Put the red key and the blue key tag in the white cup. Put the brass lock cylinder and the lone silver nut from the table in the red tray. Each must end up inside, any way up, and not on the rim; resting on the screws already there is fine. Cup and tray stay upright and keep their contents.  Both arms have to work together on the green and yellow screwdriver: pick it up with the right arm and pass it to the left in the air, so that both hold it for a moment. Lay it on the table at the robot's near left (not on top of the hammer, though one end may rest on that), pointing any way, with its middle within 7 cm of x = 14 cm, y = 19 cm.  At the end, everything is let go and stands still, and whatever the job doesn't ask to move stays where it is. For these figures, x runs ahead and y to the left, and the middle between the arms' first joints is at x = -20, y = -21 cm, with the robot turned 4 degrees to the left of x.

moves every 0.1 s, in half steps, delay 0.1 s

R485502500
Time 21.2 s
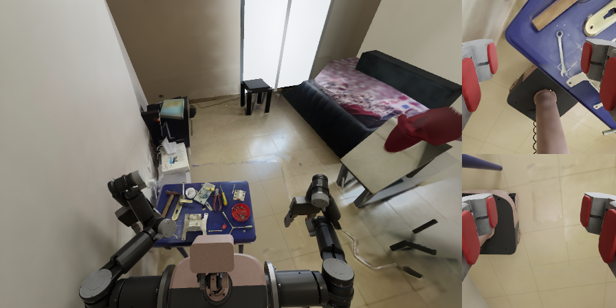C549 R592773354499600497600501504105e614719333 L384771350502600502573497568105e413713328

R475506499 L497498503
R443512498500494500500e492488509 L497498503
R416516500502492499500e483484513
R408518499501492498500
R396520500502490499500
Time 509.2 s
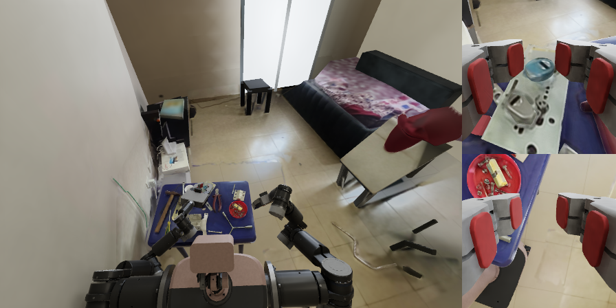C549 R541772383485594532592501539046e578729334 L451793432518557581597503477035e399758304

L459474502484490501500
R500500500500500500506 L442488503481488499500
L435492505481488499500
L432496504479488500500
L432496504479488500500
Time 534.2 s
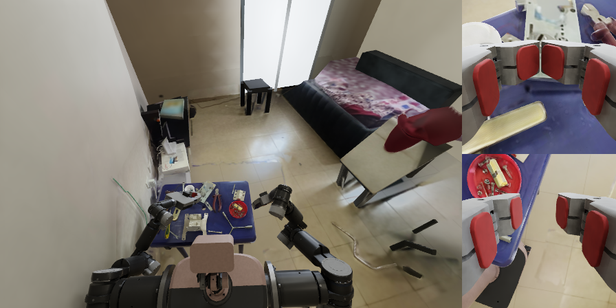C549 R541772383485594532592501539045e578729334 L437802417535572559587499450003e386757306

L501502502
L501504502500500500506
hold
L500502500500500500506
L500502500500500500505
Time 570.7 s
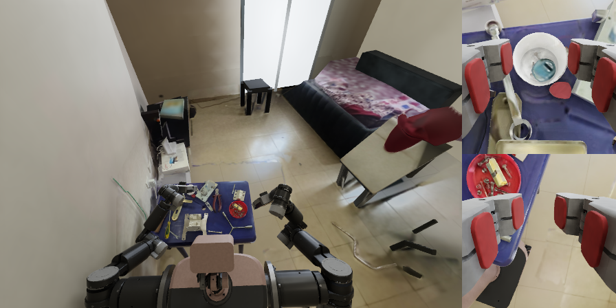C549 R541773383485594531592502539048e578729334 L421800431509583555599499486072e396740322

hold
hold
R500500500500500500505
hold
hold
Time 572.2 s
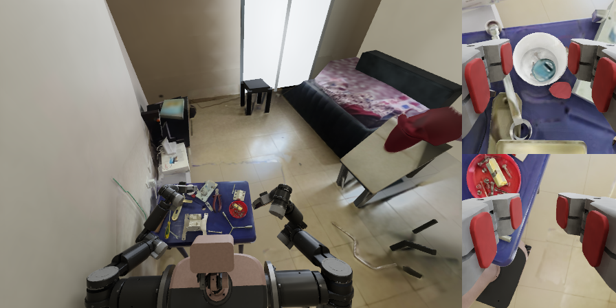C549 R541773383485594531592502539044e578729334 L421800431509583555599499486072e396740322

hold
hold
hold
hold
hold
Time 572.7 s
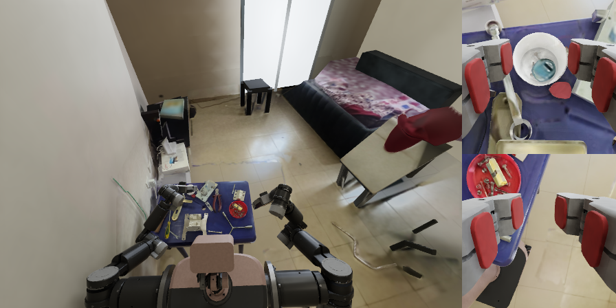C549 R541773383485594531592502539049e578729334 L421800431509583555599499486072e396740322

hold
hold
R500500500500500500505
hold
hold
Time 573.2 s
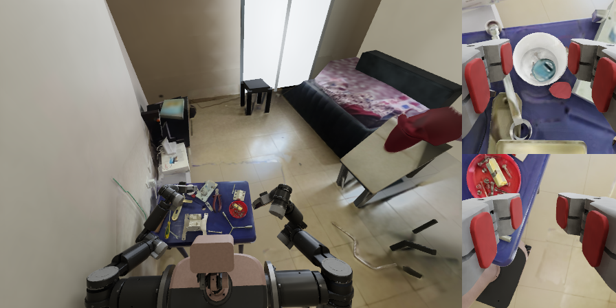C549 R541773383485594531592502539043e578729334 L421800431509583555599499486072e396740322

hold
hold
hold
hold
hold
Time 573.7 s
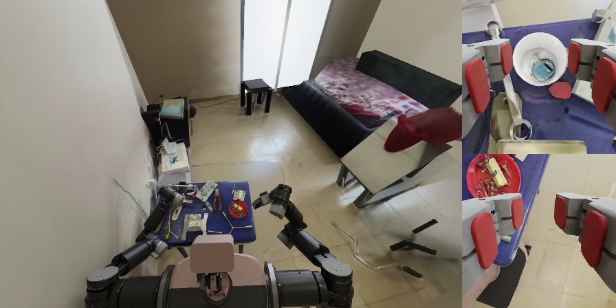C549 R541773383485594531592502539048e578729334 L421800431509583555599499486072e396740322

hold
hold
R500500500500500500505
hold
hold
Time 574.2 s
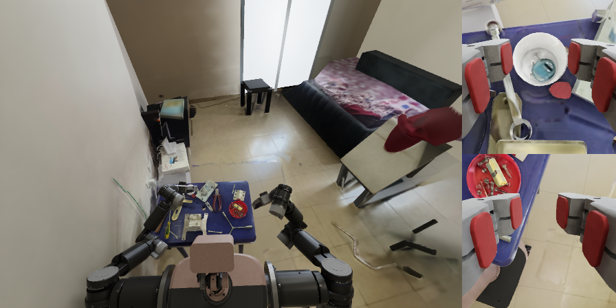C549 R541773383485594531592502539044e578729334 L421800431509583555599499486072e396740322

hold
hold
hold
hold
R500500500500500500505
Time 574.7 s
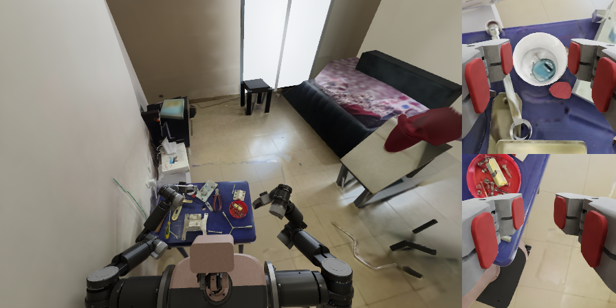C549 R541773383485594531592502539049e578729334 L421800431509583555599499486072e396740322

hold
hold
hold
hold
hold
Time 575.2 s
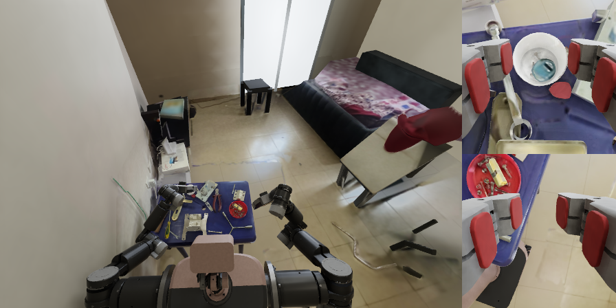C549 R541773383485594531592502539044e578729334 L421800431509583555599499486072e396740322

hold
hold
hold
hold
R500500500500500500506
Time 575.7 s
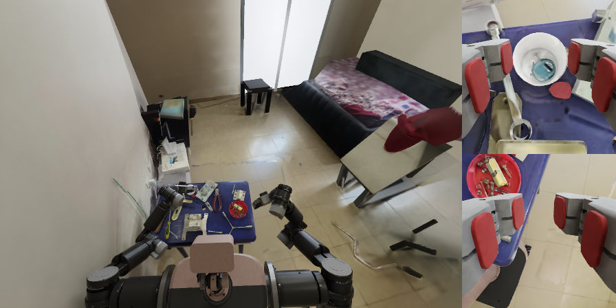C549 R541773383485594531592502539048e578729334 L421800431509583555599499486072e396740322

hold
hold
hold
hold
hold
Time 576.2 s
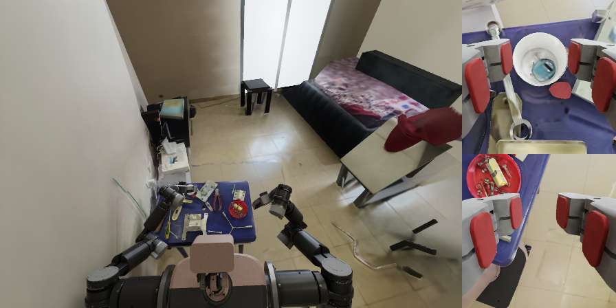C549 R541773383485594531592502539045e578729334 L421800431509583555599499486072e396740322

hold
hold
hold
hold
R500500500500500500505
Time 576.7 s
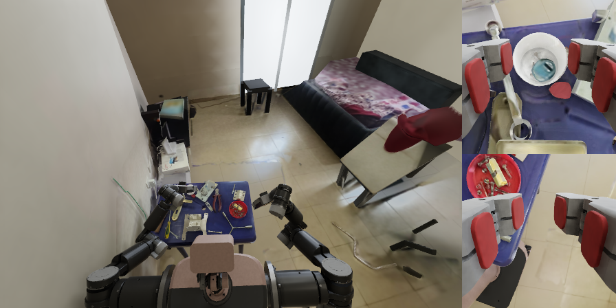C549 R541773383485594531592502539048e578729334 L421800431509583555599499486072e396740322

hold
hold
hold
hold
hold
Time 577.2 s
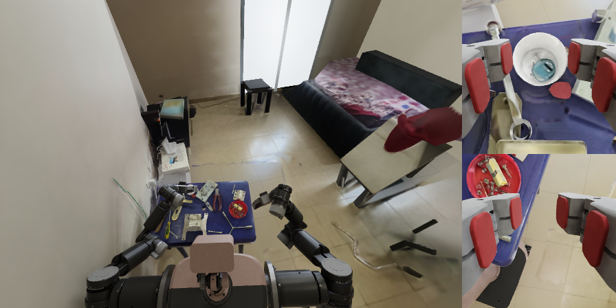C549 R541773383485594531592502539045e578729334 L421800431509583555599499486072e396740322

hold
hold
hold
hold
R500500500500500500505
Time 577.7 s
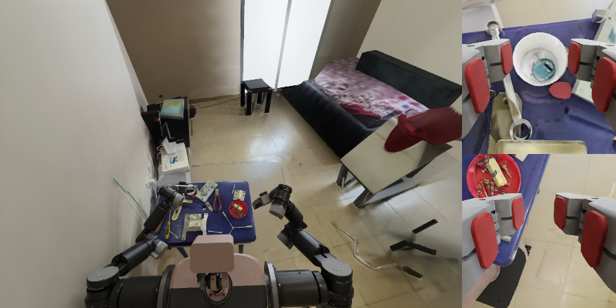C549 R541773383485594531592502539048e578729334 L421800431509583555599499486072e396740322

hold
hold
hold
hold
hold
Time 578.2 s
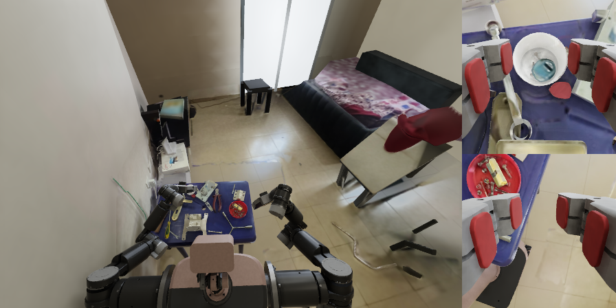C549 R541773383485594531592502539046e578729334 L421800431509583555599499486072e396740322

hold
R500500500500500500505
hold
hold
hold
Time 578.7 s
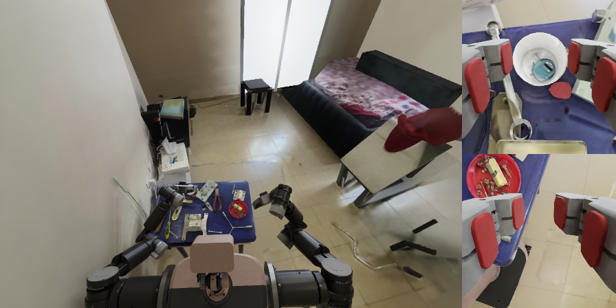C549 R541773383485594531592502539046e578729334 L421800431509583555599499486072e396740322

hold
hold
L500498500
R500500500500500500505 L500496500
hold
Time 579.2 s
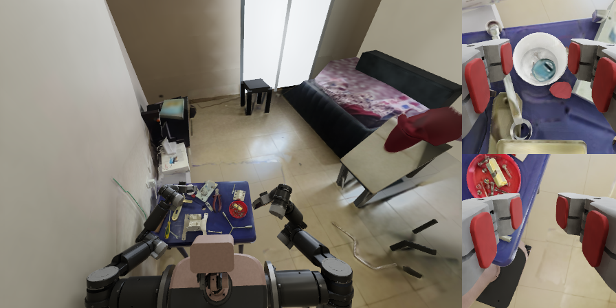C549 R541773383485594531592502539046e578729334 L421800431508583555599499486072e396740322

hold
R500500500500500500506 L499500496
L500500494
L501498496
L501500496
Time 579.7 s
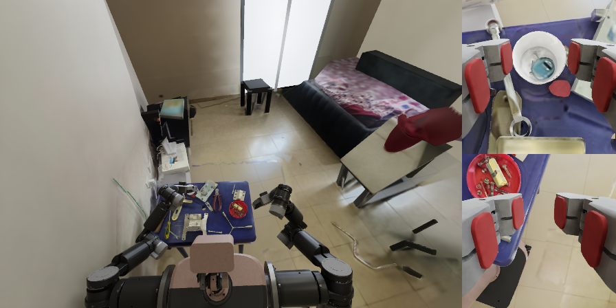C549 R541773383485594531592502539046e578729334 L421800430509583554599499486072e396740322

hold
L499500496
L498500494
R500500500500500500505 L500500494
L501500496
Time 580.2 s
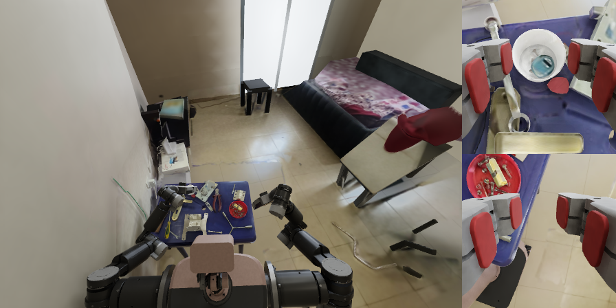C549 R541773383485594531592502539048e578729334 L422800428509583554599498486072e396741322

L499500496
L499500496
L501500496
L500500494
L500500494
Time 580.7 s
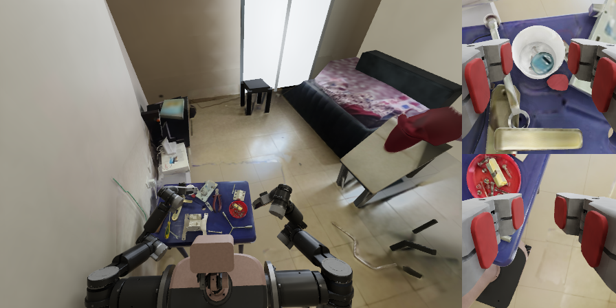C549 R541773383485594531592501539045e578729334 L422800427509583554599498486072e396742321

L499500496
L499500496
L499498496
R500500500500500500505 L501500496
L501500496
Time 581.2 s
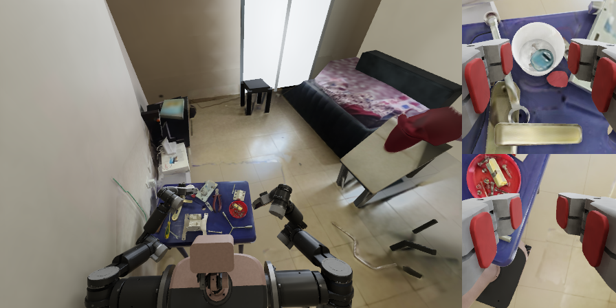C549 R541773383485594531592501539048e578729334 L421800426509583554599498486072e395743320

hold
R500500500500500500505
hold
hold
hold
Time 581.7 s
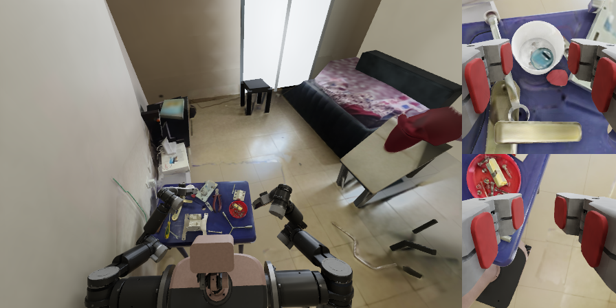C549 R541773383485594531592501539045e578729334 L421800426509583554599498486072e395743320

hold
hold
hold
R500500500500500500505
hold
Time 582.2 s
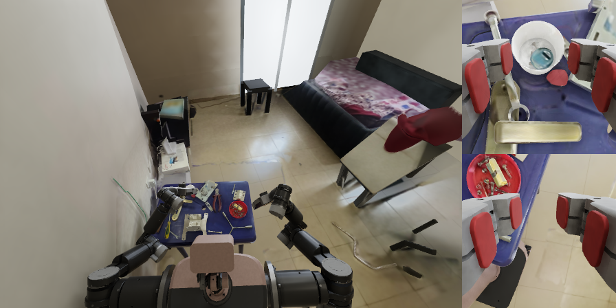C549 R541773383485594531592501539048e578729334 L421800426509583554599498486072e395743320

hold
R500500500500500500505
hold
hold
hold
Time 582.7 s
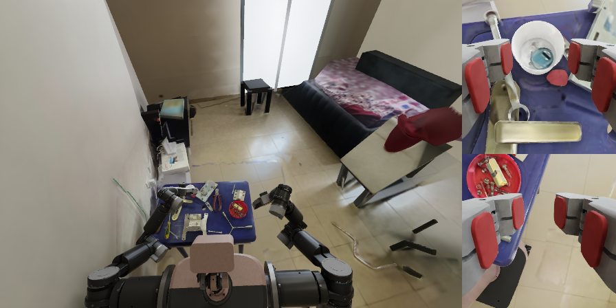C549 R541773383485594531592501539044e578729334 L421800426509583554599498486072e395743320

hold
hold
hold
R500500500500500500505
hold
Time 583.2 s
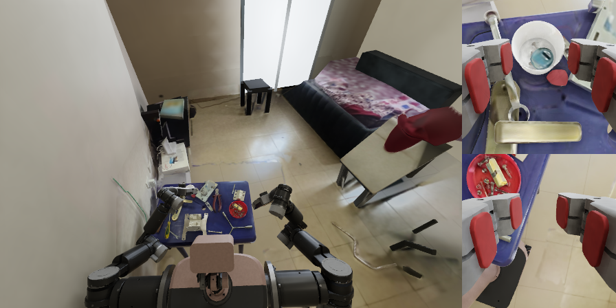C549 R541773383485594531592501539048e578729334 L421800426509583554599498486072e395743320

hold
R500500500500500500505
hold
hold
hold
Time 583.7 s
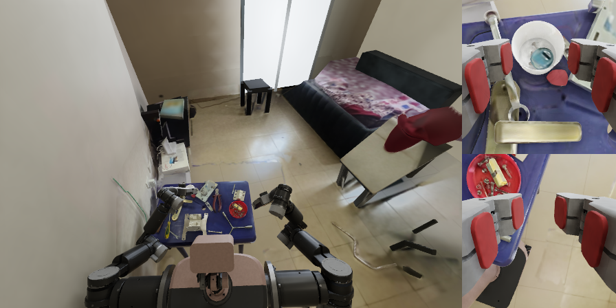C549 R541773383485594531592501539045e578729334 L421800426509583554599498486072e395743320

hold
hold
hold
R500500500500500500505
hold
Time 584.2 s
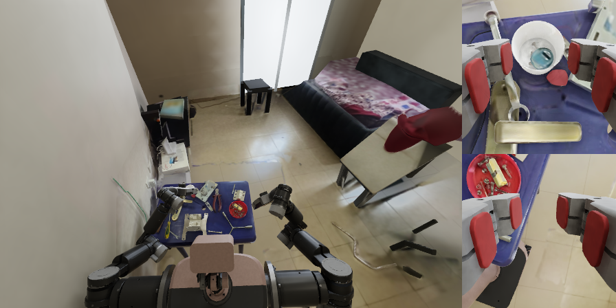C549 R541773383485594531592501539048e578729334 L421800426509583554599498486072e395743320

hold
hold
hold
hold
hold
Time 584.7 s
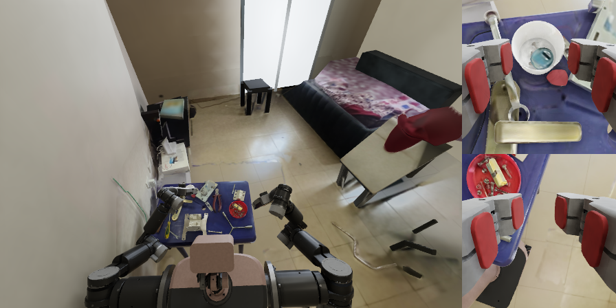C549 R541773383485594531592501539043e578729334 L421800426509583554599498486072e395743320

R500500500500500500505
hold
hold
R500500500500500500505
hold
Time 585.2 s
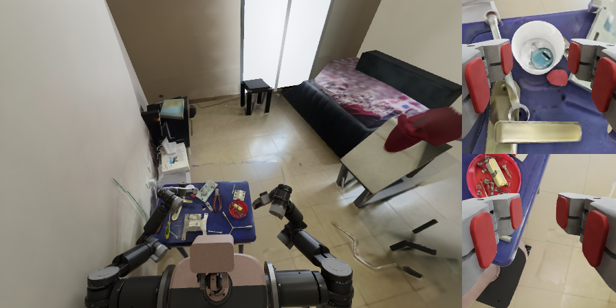C549 R541773383485594531592501539048e578729334 L421800426509583554599498486072e395743320

hold
hold
hold
hold
hold
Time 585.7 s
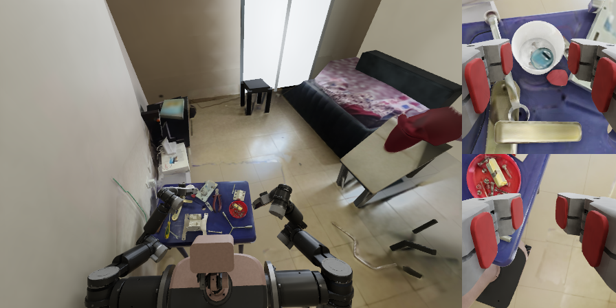C549 R541773383485594531592501539042e578729334 L421800426509583554599498486072e395743320

R500500500500500500506
hold
hold
hold
hold
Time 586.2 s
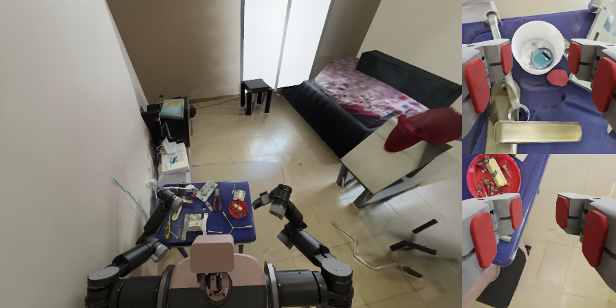C549 R541773383485594531592501539048e578729334 L421800426509583554599498486072e395743320

hold
L499492498
L499484496
L499470498
L500462500
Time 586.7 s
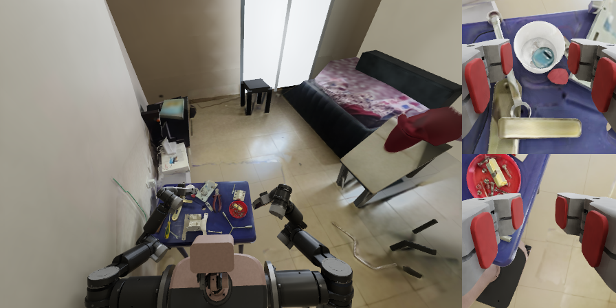C549 R541773383485594531592501539044e578729334 L421798425508584554599499486072e395743321

R500500500500500500505 L501476502
L501492502
hold
hold
hold
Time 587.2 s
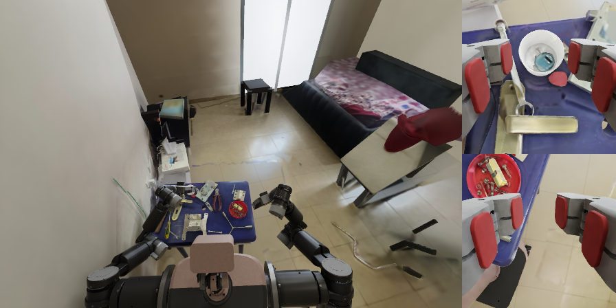C549 R541773383485594531592501539048e578729334 L420794425508583555599499487072e395741322

hold
hold
R500500500500500500506
hold
hold
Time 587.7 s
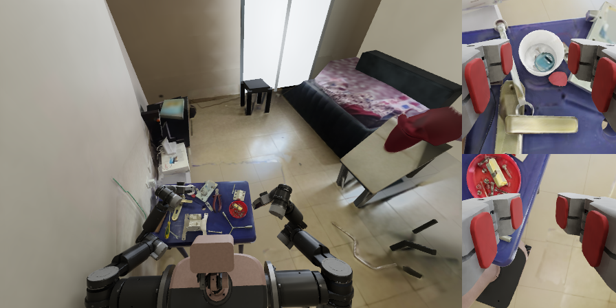C549 R541773383485594531592501539045e578729334 L420794425508583555599499487072e395741322

hold
hold
hold
hold
hold
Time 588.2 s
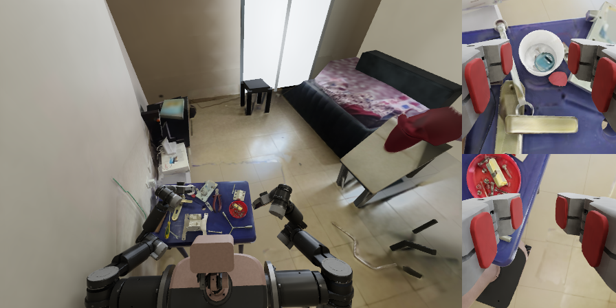C549 R541773383485594531592501539048e578729334 L420794425508583555599499487072e395741322

hold
hold
hold
hold
hold
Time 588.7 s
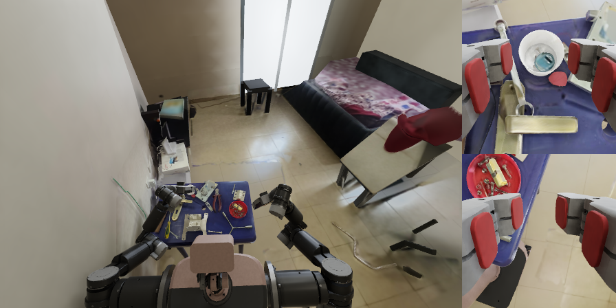C549 R541773383485594531592501539044e578729334 L420794425508583555599499487072e395741322

R500500500500500500505
hold
hold
R499500498500498500505 L500496506502500499473
R500500500 L500490513502498499473
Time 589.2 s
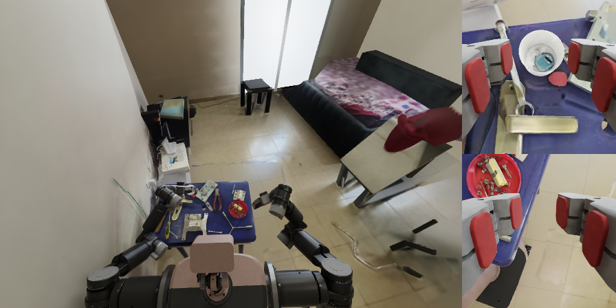C549 R541773383485594531592501539048e578729334 L420793426508583555599499487055e396740322

L500496529504496501505
L501502546508494500500
L502506549508492500500
L502506549508490500506
L502506548508492500500
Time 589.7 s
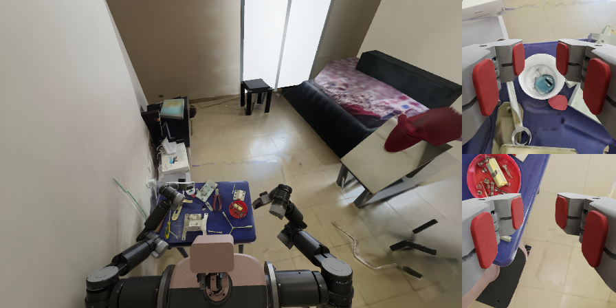C549 R541773383485594531592501539044e578729334 L421793436506580560600499492044e397738323

R498500501500500500505 L502510548506494500500
L501518531504496501506
L502524512
R500500500500500500505 L501524502
L500520500500498500506
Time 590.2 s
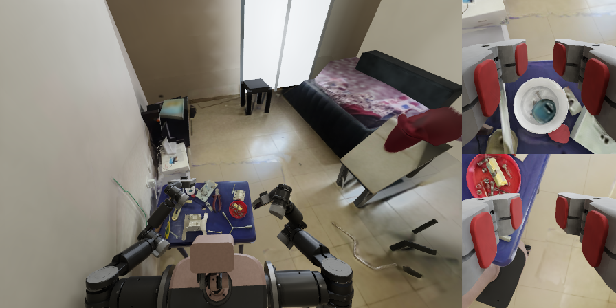C549 R541773383485594531592501539048e578729334 L421797444503577564600499496044e399737324

L500518500
L499516498
L499510498
hold
hold
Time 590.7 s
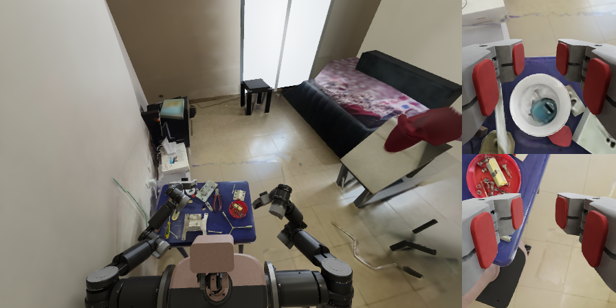C549 R541773383485594531592501539044e578729334 L421800444503577564600499497038e399738324

R500500500500500500505
hold
hold
hold
hold
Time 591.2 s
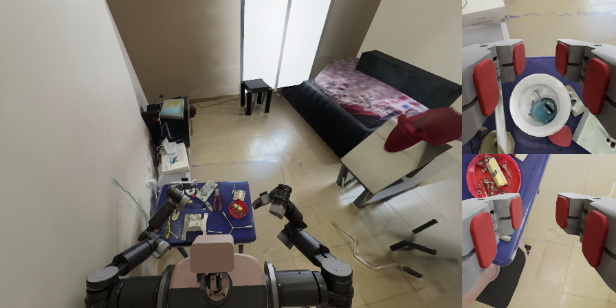C549 R541773383485594531592501539048e578729334 L421801444503577564600499497044e399738323

hold
hold
hold
hold
hold
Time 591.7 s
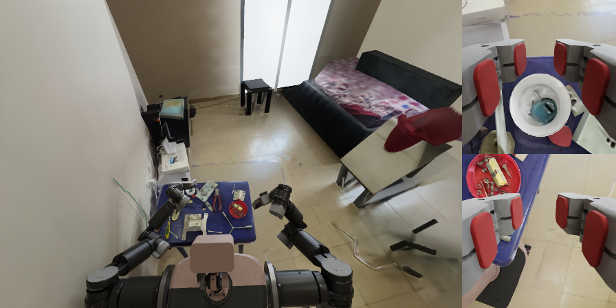C549 R541773383485594531592501539045e578729334 L421801444503577564600499497039e399738323

R500500500500500500505 L500500500500500500507
L500500500
hold
L500500500500500500508
hold
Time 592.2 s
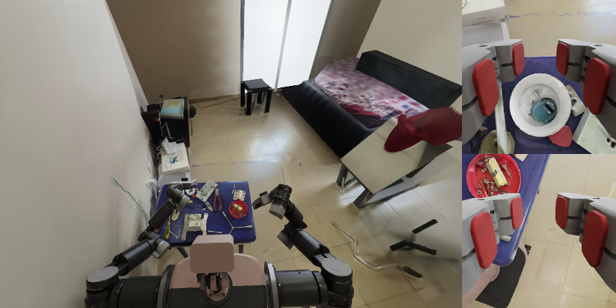C549 R541773383485594531592501539048e578729334 L421801444503577564600499497043e399738323

hold
L500500500500500500508
R500500500500500500505
hold
L500498500500500500507
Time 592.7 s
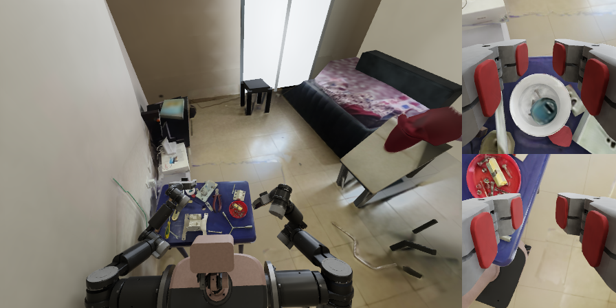C549 R541773383485594531592501539045e578729334 L421801444503577564600499497041e399738323

R500500500500500500505
hold
L500500500500500500505
hold
hold
